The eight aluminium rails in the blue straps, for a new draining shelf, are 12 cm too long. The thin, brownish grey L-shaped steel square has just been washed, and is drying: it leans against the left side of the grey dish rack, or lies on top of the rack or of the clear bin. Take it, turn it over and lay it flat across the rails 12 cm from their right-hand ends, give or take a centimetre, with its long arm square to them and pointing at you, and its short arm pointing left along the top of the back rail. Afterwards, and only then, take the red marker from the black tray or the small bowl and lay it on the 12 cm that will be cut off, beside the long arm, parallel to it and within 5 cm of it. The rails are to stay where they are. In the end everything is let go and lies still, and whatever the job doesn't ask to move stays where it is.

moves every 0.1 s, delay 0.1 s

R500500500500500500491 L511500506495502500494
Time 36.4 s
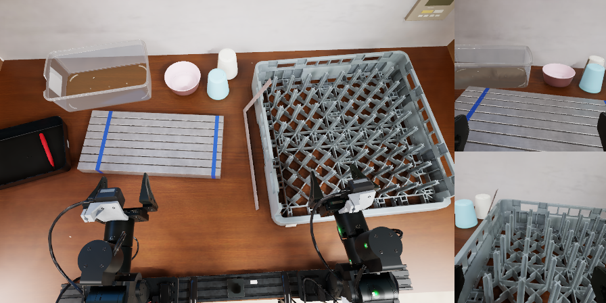C569 R563652298485509598599494516092 L442650290494509599599492507093

R500500500500500500491 L522501513491504500494
R500500500500500500486 L530498518487506500491
R500500500500500500490 L529486521488505499493
R500500500500500500495 L521477518493502498500
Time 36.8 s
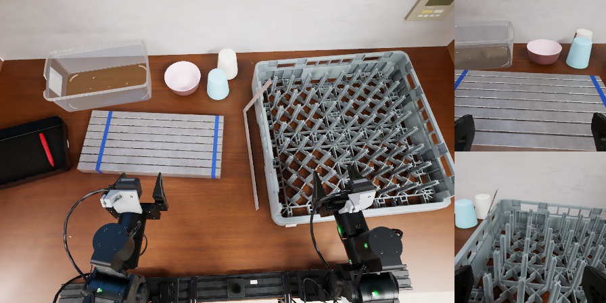C569 R563652298485509598599494516076 L451656294502526596600495499083

R500500500500500500491 L524478520494502498494
R500500500500500500491 L529479522494503499494
L532481524492504499500
R500500500500500500491 L533481526493504499494
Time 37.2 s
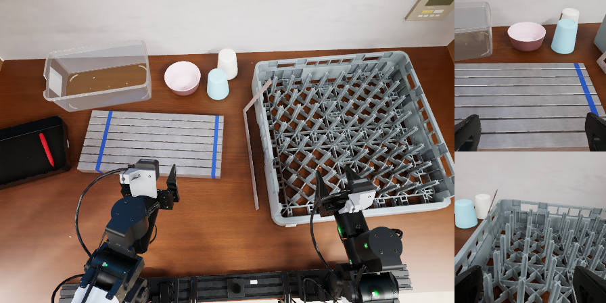C569 R563652298485509598599494516066 L461655300508541591600496493076

R500500500500500500491 L535481527494503499494
R500500500500500500495 L538482528494504499500
L526484520497502499500
R500500500500500500491 L526480521500501499494
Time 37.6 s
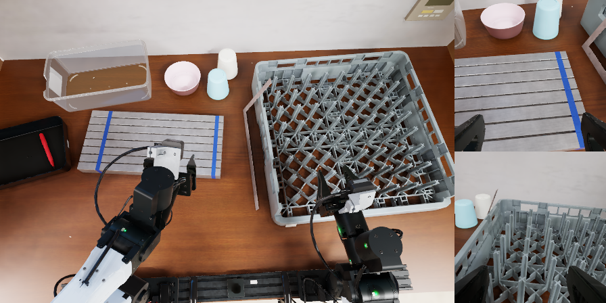C569 R563652298485509598599494516057 L473656307512555583599498487070

R500500500500500500491 L531482524499501500494
R500500500500500500495 L538484528497502501500
L527484522
L527483522501500500494
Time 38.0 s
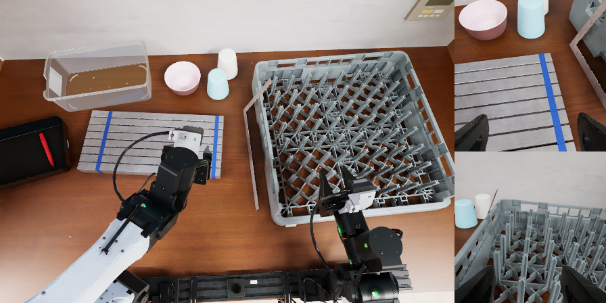C569 R563652298485509598599494516048 L481656313513560579599500483064

L531484525501499502494
L539486529501500503500
L528486523
L526486523503498502493
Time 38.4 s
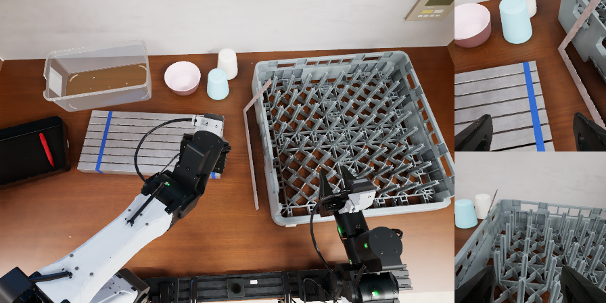C569 R563652298485509598599494516048 L491656319512563576598504481059

L530486525504497503493
L539487530504497504500
L527488522504497503500
L526488523505496503500
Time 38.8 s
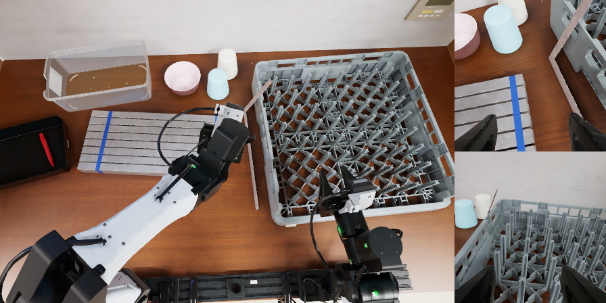C569 R563652298485509598599494516048 L500657325509564576598509481052

L529487526506495504500
L537488531507494506500
L526490522506495504500
L525490523508493505500
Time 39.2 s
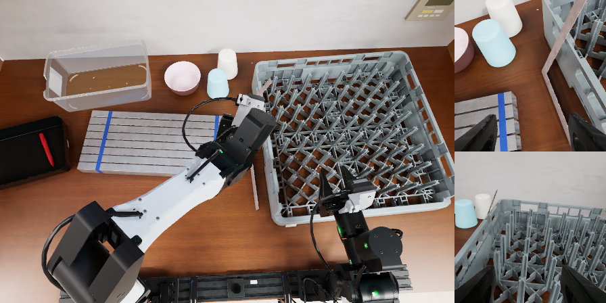C569 R563652298485509598599494516048 L511657332503563578597517483052

L528488527510492506500
L536490532511491507500
L524493522508493505500
L520492521509492505500
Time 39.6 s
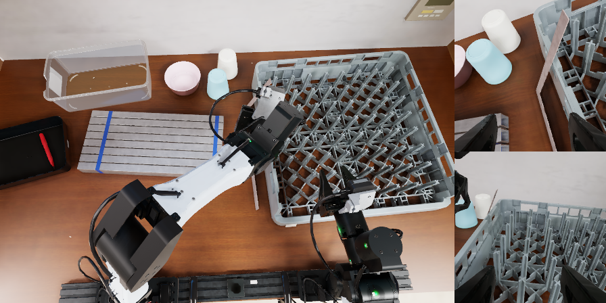C569 R563652298485509598599494516048 L519658339495558581596524488052

L519490522510491505500
L522490523511491505500
L519495518509492505500
L512494512507494504500
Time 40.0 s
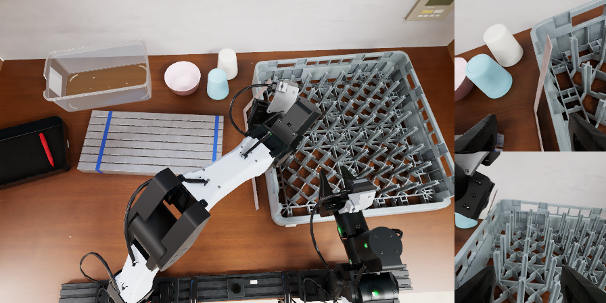C569 R563652298485509598599494516048 L525658345486552584595531496052

L509492512507494503500
L508492512507495502500
L509494512506495502500
L509497510505496502500
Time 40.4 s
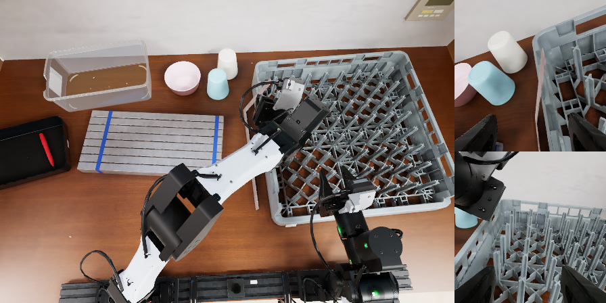C569 R563652298485509598599494516048 L527659348481548585594535502052

L509497509505497502500
L509496509505497502500
L510496509506497502500
L509495507505498501500
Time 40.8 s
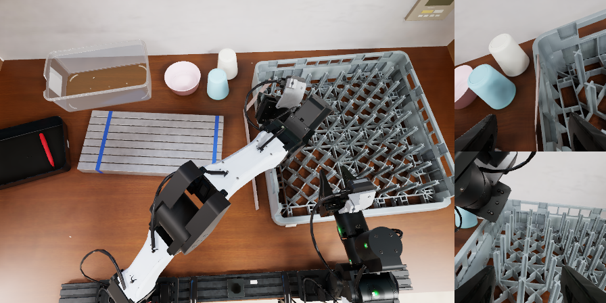C569 R563652298485509598599494516048 L529660351477546586593537505052

L507495504504498501500
L507493503504499500500
L507492503504499499500
L507493502503499499500
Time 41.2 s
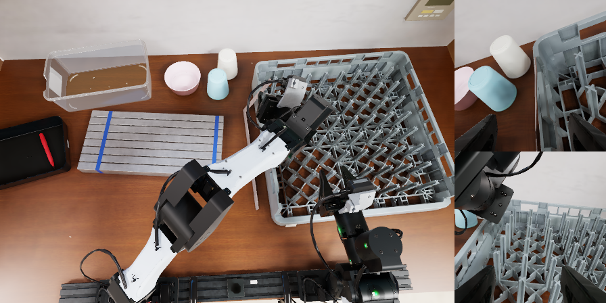C569 R563652298485509598599494516048 L529661352476545586592538507052

L507493502503499499500
L506495501
L503498501
hold
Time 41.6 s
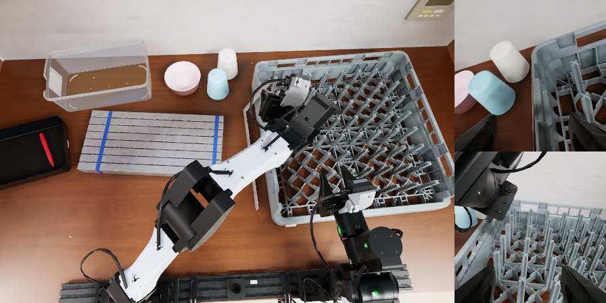C569 R563652298485509598599494516048 L531659352476543587593537508052

hold
hold
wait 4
L497503509500500500493
L496506517500500500493
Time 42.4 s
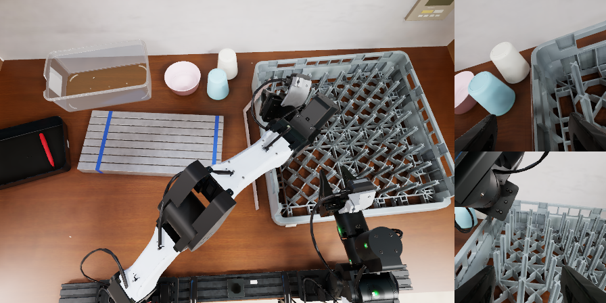C569 R563652298485509598599494516048 L531659353475542587593537508049

L496506516
L494507517
L493506518
L494504518
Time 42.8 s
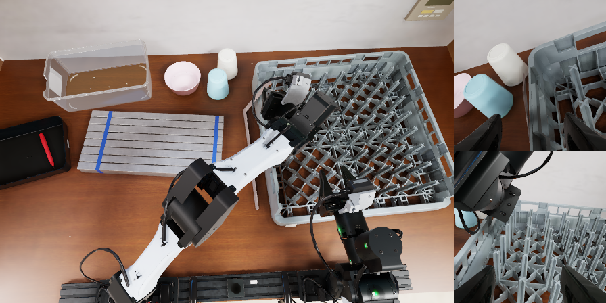C569 R563652298485509598599494516048 L531661356475541587592538509046

L495505516
L496505513
L497505512
L497504512
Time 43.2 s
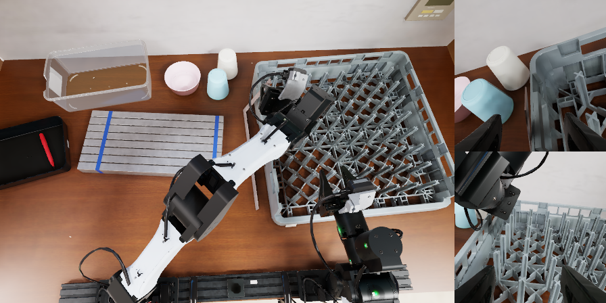C569 R563652298485509598599494516048 L530662359474541587592538509046

L496504513
L495504513
L496504510
L497503507
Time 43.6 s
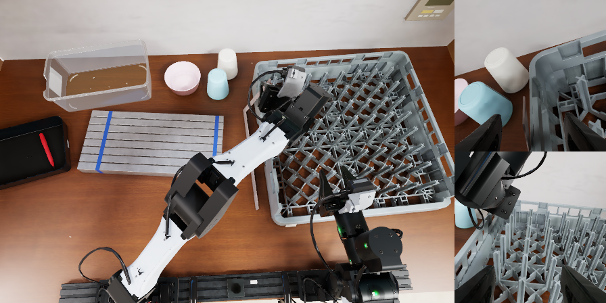C569 R563652298485509598599494516048 L529663362474541587592538509046

L498502506
L499501505
L498501505
L498501505
L498502504
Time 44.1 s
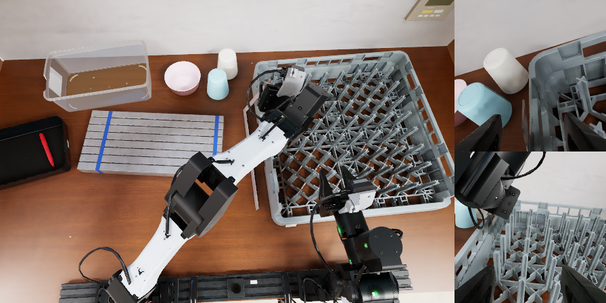C569 R563652298485509598599494516048 L530663362475542587592537509046

L498501503
hold
hold
hold
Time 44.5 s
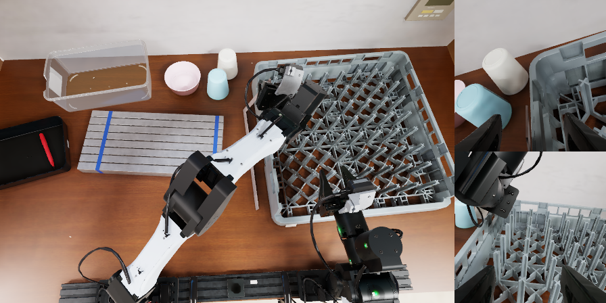C569 R563652298485509598599494516048 L529663363476542587593537508046

hold
hold
L500500500500500500460
L500500500500500500460
L500500500500500500478
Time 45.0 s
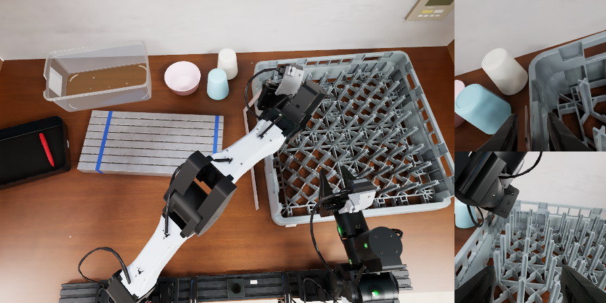C569 R563652298485509598599494516048 L529663363476542587592537508013

hold
L502501499
L502501499
L502501499
L502501499
L501501499
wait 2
L500491499501500499498
L500481499503500497498
L497467498503500497498
L493453496502500498498
L492445496503500497498
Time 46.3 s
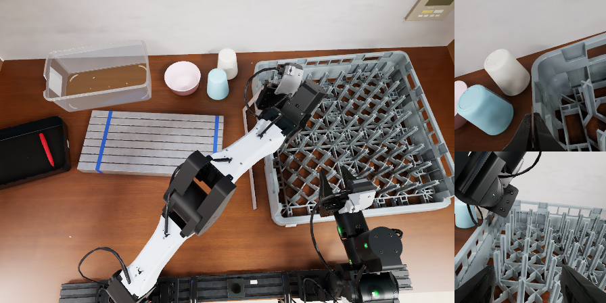C569 R563652298485509598599494516048 L528663363475543587592538507003

R490500504497500503500 L487435495505500488498
R481500509493499506500 L481426495507500479499
R473501514487501510500 L469428492506500474498
R474494517486504513500 L460440492505500472498
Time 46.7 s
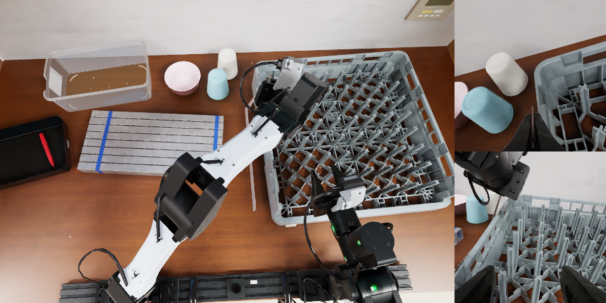C569 R557655299479516597598497521048 L527654362482546587596529505003

R473483520487506516500 L458459491503501472498
R474481522488508518500 L459474489501502473498
R471482522487507519500 L462481487500503474498
R469482522488507520500 L463480486500503473498
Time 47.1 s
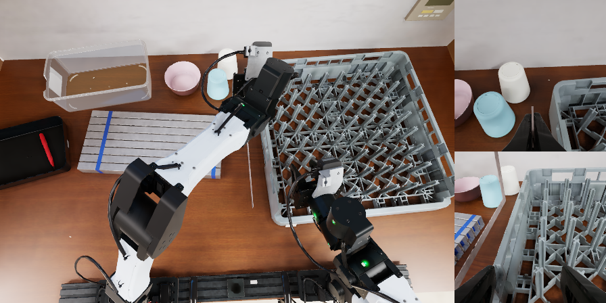C569 R546657304477533591597512521048 L514645361495547588600500506003

R466482523488506521500 L464478485501504472498
R464484523487505520500 L464477485502504472498
R462486522486504520500 L464479485502504472498
R460485522486502521500 L465483484501504472498
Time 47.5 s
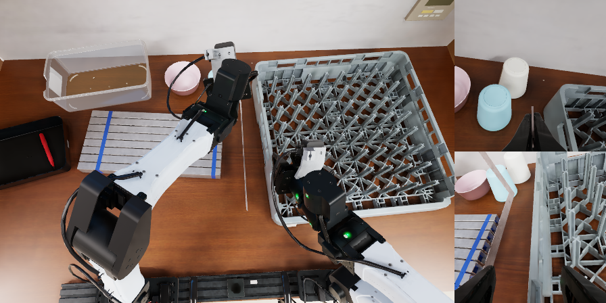C569 R535658310475546585595528513048 L501643359509546588596473505003

R457485522486501521500 L466485484501504472498
R456487521485500521500 L468486483501505472498
R466487514490500517500 L480486485501505480498
R468488513492499516500 L483487485501505482498
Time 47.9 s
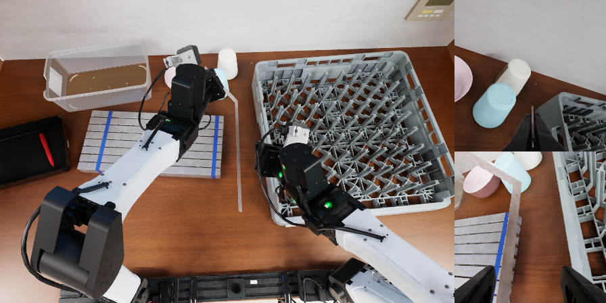C569 R523658317468556576589546503048 L487643357523542588584446504003

R470489512492499514500 L485486486502504483498
R469490513492499513500 L482487486502503483498
R474490510494499511500 L484486488502502487498
R478490509495499509500 L487486488502502489498
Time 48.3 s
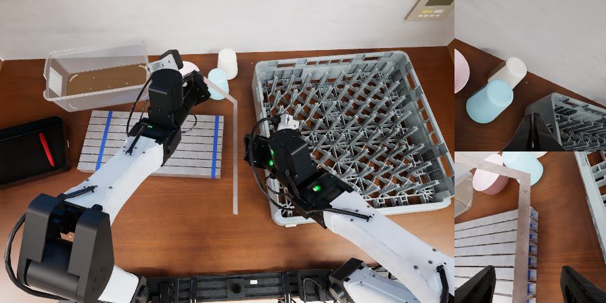C569 R517659319464560572584554498048 L483644356530538587576435502003

R480491508496498508500 L489486487502503490498
R482491509497498507500 L488486488502502491498
R484491508498499506500 L488485489503501492498
R485490509498499506500 L490485489503501493498
